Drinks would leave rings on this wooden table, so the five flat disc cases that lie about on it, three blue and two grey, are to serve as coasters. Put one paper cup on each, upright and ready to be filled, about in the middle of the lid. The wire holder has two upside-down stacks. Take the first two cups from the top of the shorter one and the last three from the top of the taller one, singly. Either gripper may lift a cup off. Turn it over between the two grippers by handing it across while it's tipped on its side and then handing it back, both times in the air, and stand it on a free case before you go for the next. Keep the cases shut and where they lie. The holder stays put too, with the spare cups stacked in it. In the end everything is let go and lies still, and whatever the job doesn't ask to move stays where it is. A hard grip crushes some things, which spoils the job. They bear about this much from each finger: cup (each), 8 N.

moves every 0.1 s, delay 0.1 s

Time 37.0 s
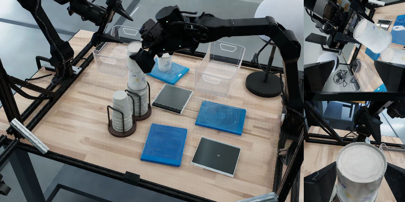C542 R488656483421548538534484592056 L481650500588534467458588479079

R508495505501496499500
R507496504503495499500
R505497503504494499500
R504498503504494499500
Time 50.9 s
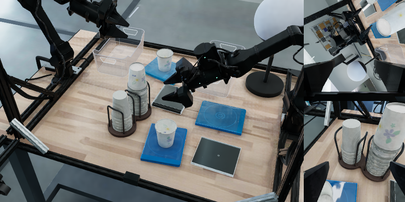C542 R510688473412547507509501600078 L481650500588534467486586550079

R484484526500506500500 L500500500467488513500
R486486523500506500500 L500499500470489511500
R488489519500505500500 L500499500475491509500
R491491516500504500500 L500499500479493508500
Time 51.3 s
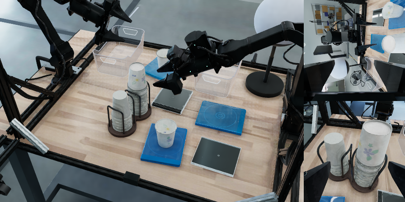C542 R504682482413547514516501599075 L481650500588534467466594506079

R493493512500503500500 L500500500483494506500
R494495510 L500499500486495505500
R495495508500502500500 L500500500489496504500
R496496507500503500500 L500499501494498502500
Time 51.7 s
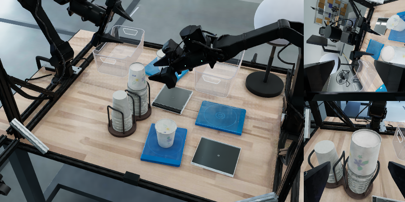C542 R501680487414547517520501598075 L481650500588534467459589481079

R497498506
R498498505500502500500
R498497504
R497497504500502500500
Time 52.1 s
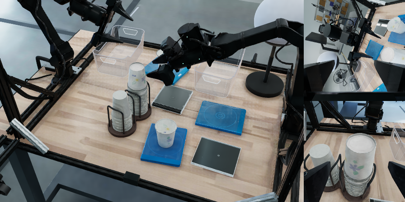C542 R500678489414547520523501597075 L481650500588534468458588478079

R497498504499503500500
R498499503
hold
hold
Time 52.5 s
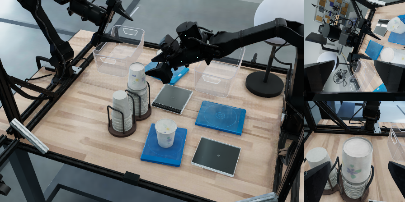C542 R499678490414547522526501597075 L481650500588534467458588478079

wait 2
R495503502
R489506503
R479511506501500500495
R472515508500500500495
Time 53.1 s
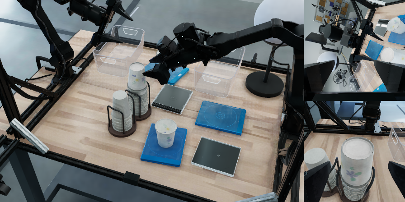C542 R496680491415547522526501597074 L481650500588534467458588478079

R480511506500500500495
R487507504500500500495
R488506503500500500495
R491504503500500500495
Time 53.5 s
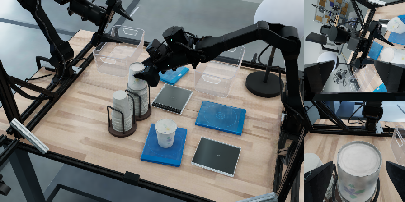C542 R488684494415547522526501597068 L481650500588534467458588478079

R495502501500500500495
R499501500500500500495
R500500500500500500495
R500501500500500500495
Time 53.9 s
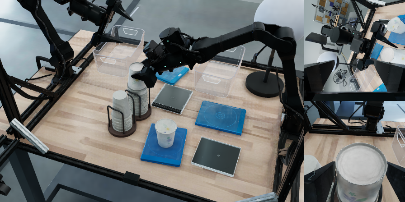C542 R486685494415547522526501597062 L481650500588534467458588478079

R500500500500500500495
R500500500500500500495
R500500500500500500508
R500497500
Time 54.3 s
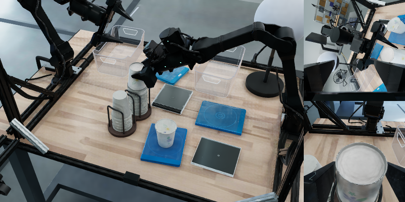C542 R486685494415547522526501597061 L481650500588534467458588478079

R500495500
R500484500
R500476500
R500465500
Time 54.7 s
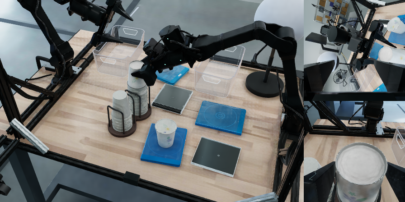C542 R486682494415548522526501597061 L481650500588534467458588478079

R500459500
R504456496
R508457493
R513462487508498498500
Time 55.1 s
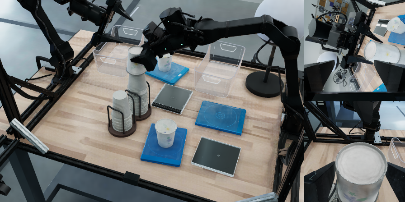C542 R487666493415547522526501597061 L481650500588534467458588478079

R517466484516496496500
R515478486520495494500
R511485490520496493500
R505494496527489490500
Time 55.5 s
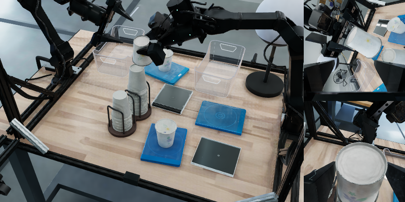C542 R492654488416548527520480596061 L481650500588534467458588478079

R502497499535483488500
R500499500539479486500
R500500500539479486500
R500500500539479486500
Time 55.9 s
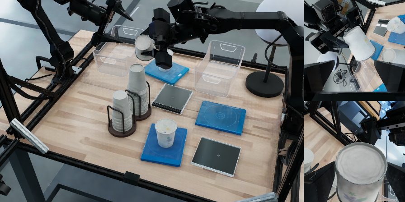C542 R493653487418548529491437577061 L481650500588534467458588478079

R500500501539480486500
R500499500539480486500
R500499500539480486500
R500500500523488492500
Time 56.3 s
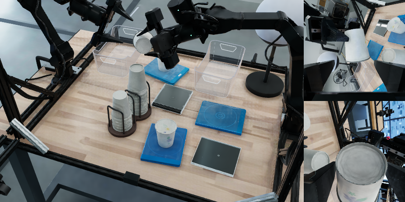C542 R493653488418549531459413528061 L481650500588534467458588478079

R500500500507496497500
hold
hold
hold
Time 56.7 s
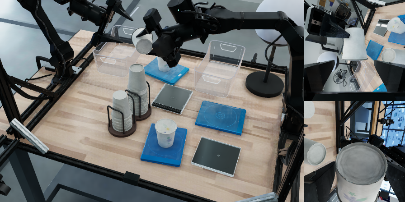C542 R493653488418549531453413514061 L481650500588534467458588478079

hold
L506502497
L512504495
L522508490
L530511487
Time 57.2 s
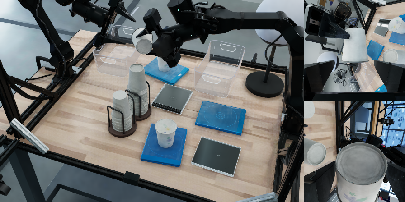C542 R493653488418549531453413514061 L483650499589534468458588478079

L523509490
L516506493501500500495
L514504494501500499495
L510503496500500500495
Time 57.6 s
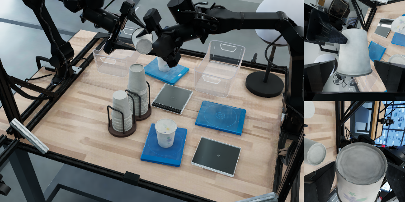C542 R493653488418549531453413514061 L493655495588534468458588478077

L505502498500500500495
L501500499500500500495
L501500499500500500495
L501499500500500500495
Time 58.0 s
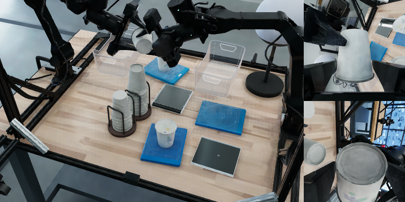C542 R493653488418549531453413514061 L495655494588534468458588479070

L501500500500500500495
L500500500500500500495
L500499500500500500495
R501499500500500500514 L500500500500500500508
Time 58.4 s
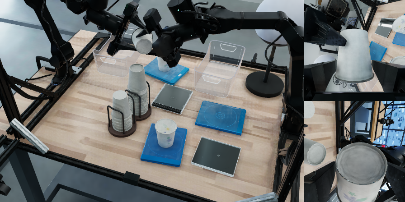C542 R493653488418549531453413514061 L495655494588534468458588479069

R503499499500500500513
R512495496500500500509
R521489492
R530492493494503502500
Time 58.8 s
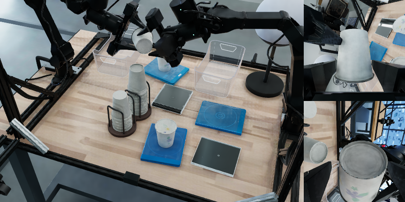C542 R496651487418549531453413514073 L495655494588534468458588478069

R535497496486507504500
R524500499489506503500
R514512506489506502500 L500500500518507493500
R511524513486507501500 L500500500536513486500
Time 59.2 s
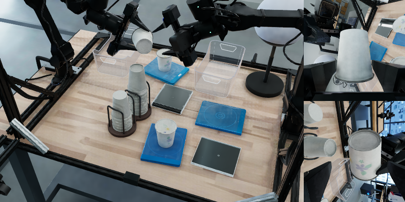C542 R507650486419550531458414528073 L495655494588534468459589482069

R509522511488506501500 L500500500531511488500
R506512507488506502500 L500500500532511488500
R504509505485508503500 L500499500540514485500
R502507504471518509500 L500499500549517482500
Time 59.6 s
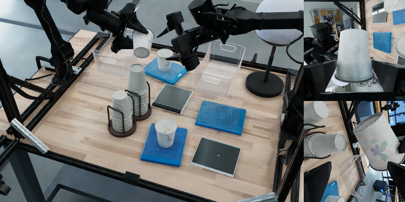C542 R510657489421553529463420546073 L495655495588534467476592531069

R501502501460525514500 L500499500549517481500
R500500499454528517500 L500500500549517482500
R500499500454528517500 L500501500549517482500
R500499500454529517500 L500500500549517482500
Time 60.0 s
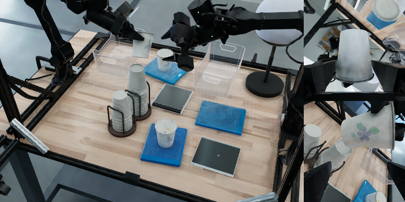C542 R510659490421554528500453589073 L495655495588534467511552585069

R500499499454529517500 L501500500549517481500
R492501502473517510500 L501500500529511489500
R485504505491506503500 L500500500510504496500
R475506509
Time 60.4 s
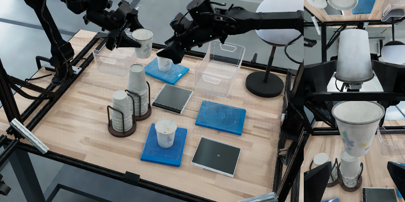C542 R508659490420553528534502594073 L496655495588534467535499594069

R469506512
R468507511
R474506509500499501495
R479504507500499501495
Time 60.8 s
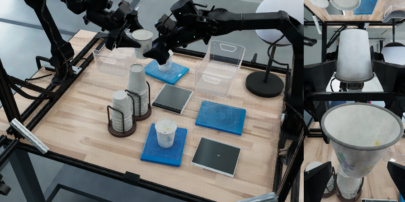C542 R497663494420553528534501594072 L495655495588535467535501594069

R488502505500500500495
R494501502500500500495
R498500500500500500495
R499499500500500500495
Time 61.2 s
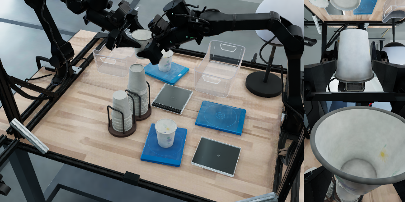C542 R492664496420553528533501594066 L495655495588534467535501594069

R500498500500500500495
R500499500500500500495
R500500500500500501495
R500500500500500500495
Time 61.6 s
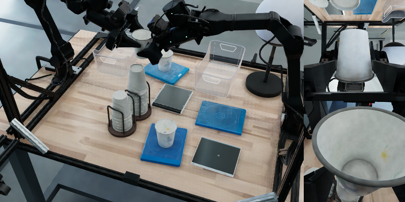C542 R492664496420553528533501594061 L496655495588534467535501594069

R500500500500500500495
R500499500500500500508
L499499501500500500514
L498498500500500500511
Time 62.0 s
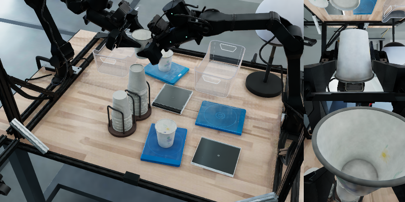C542 R492664496420553528533501594061 L495655495588534467535501594070

R501502499 L491491503500500500508
R503502498 L484486506
R511508489 L477481509
R519514481 L474479510
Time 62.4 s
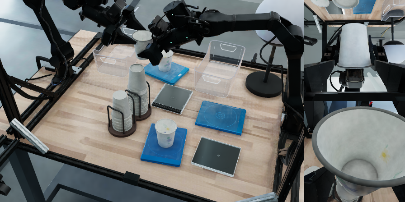C542 R494665495420554528533501594061 L491651496588534467535500594079

R523519477500498500500 L481484507
R524518477500496500500 L489490504
R523517478500495500500 L493496502
R523517478500494500500 L496497502
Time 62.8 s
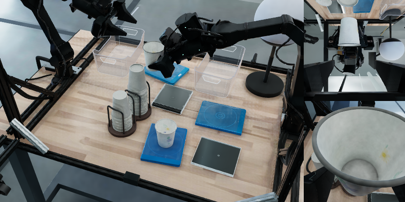C542 R503671487419553525530501595061 L484645499588534467535500594079

R523517477500492500500
R522517477500492500500
R522518478500492500500
R523517477500491500500
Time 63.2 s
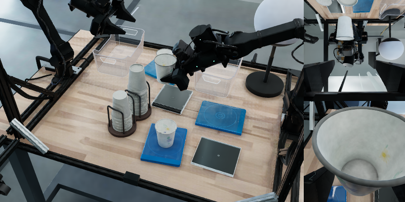C542 R512678478417553517521501598061 L484645499588534467535500594079

R523517477500491500500
R523517478500492500500
R523518477500492500500
R523517477500492501500
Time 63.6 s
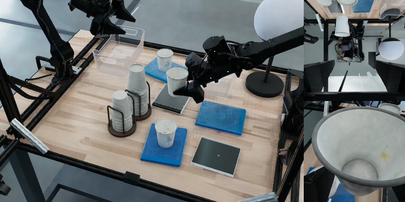C542 R521685469416554507509501600061 L484645499588534467535500594079

R523517478500492501500
R523518477500492500500
R523517478500492500500
R523517478500492500500
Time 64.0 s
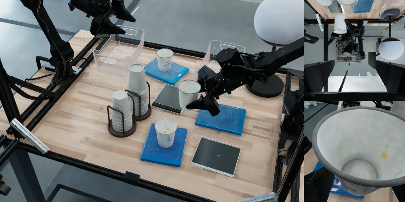C542 R531692460415553498498502600061 L484645499588534467535500594079

R523517478500492500500
R522517477500492500500
R523517477500492500500
R523518477500491500500
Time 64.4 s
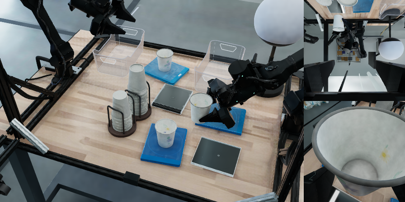C542 R540699452416553488487502599061 L484645499588534467535500594079

R523519478500492500500
R521521480500492500500
R519525481500492500500
R518526484500492500500
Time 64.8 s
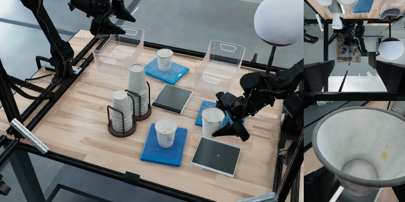C542 R549707444418553479476501597061 L484645499588534467535500594079

R513525487500493500500
R508522492500495500500
R505519495500497500500
R504515496500498500500
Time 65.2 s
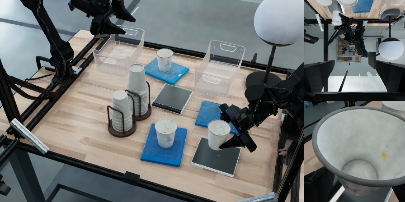C542 R554716439420553472468502595061 L484645499588534467535500594079

R503512496500498500500
R503510497500498500500
R502508498
R501506499
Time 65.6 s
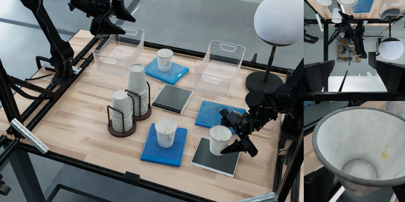C542 R555721438421553470466502594061 L484645499588534467535500594079

R500506499
R500505500
R500505499
R501506500
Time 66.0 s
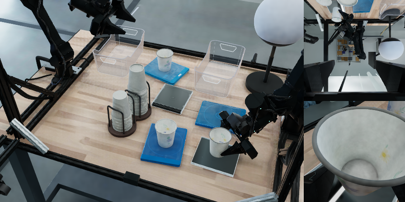C542 R555723438421553470465502594061 L484645499588534467535500594079

R500504500
hold
hold
hold
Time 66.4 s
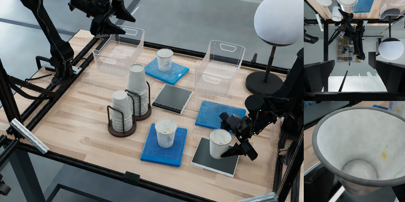C542 R555725438421553470465502594061 L484645499588534467535500594079

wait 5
R500503500
R500507500501500500500
R502503500501499500519 L499502500493497503500
R502498501501500500519 L499503500485495506500
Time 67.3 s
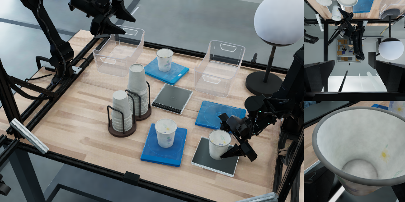C542 R555726438421553470465501594063 L484645499588534467535501594079

R508485503501500500513 L498505501481494507500
R513472504 L498506502482494507500
R511480504 L498505501488496505500
R508478506500501500500 L499504501491496504500
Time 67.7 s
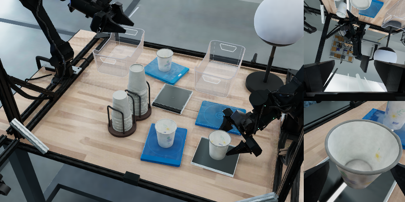C542 R559720439421554470465500594078 L483646500588534467525526593079

R508469507499502501500 L499504501490496504500
R511466509500503500500 L499505501488496504500
R507477505 L499504501492497503500
R496480511500504500500 L499503500492497503500
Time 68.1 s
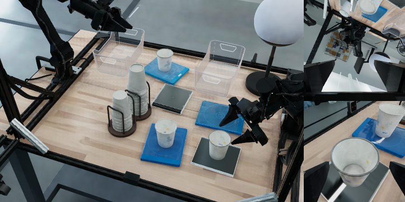C542 R561709441420553472467500594078 L482648500588534467518540590079

R488476517499506501500 L499503501490496504500
R484471521499507502500 L498504501487496505500
R491484512500504501500 L499503501492497503500
R485490513500504500500 L499503501493497503500
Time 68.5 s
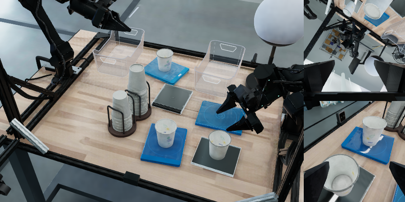C542 R557700447417552478475501597078 L482649500588534467512552585079

R477491517500506500500 L499502501491497503500
R471488522499507501500 L499503501488496505500
R481493514500504501500 L500503501492497503500
R481493515500504501500 L500501500484494506500
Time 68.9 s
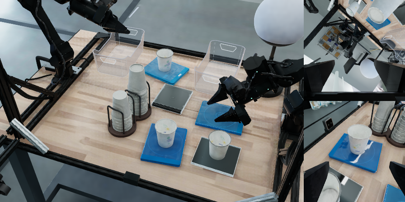C542 R550696453416551484482501598078 L481650500588534467506561579079

R476492517500505500500 L500500500474491510500
R471489522500507501500 L500499500468489512500
R480493514500505501500 L500500500479493508500
R481493515500505500500 L500500500479493508500
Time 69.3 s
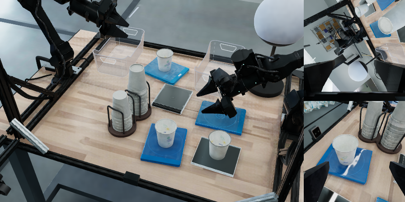C542 R540693461414550490489501599078 L481650500588534467488584554079

R476492518499506500500 L500501500474491510500
R471488522500507501500 L500501500468488512500
R480493515500504501500 L500501500479492508500
R480493515500505501500 L500500500479492508500
